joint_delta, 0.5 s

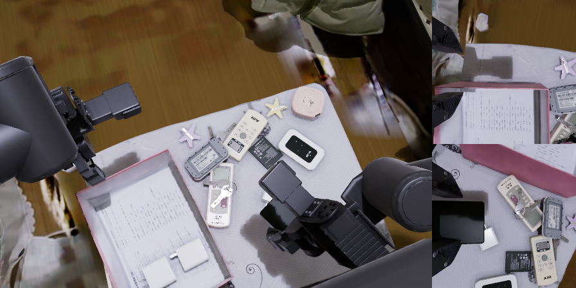R joints -47 -57 90 -139 -110 30 -72, 216 -102 121, 24 13 -96, 49 -87 0, 60. L joints -90 46 -107 -111 40 70 -37, 417 220 153, -1 0 -100, -98 -19 1, 58. Camera 159 55 905, 29 -9 -95, -29 -96 0

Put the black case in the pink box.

R491639500530445484399482 L500500500500500500500501
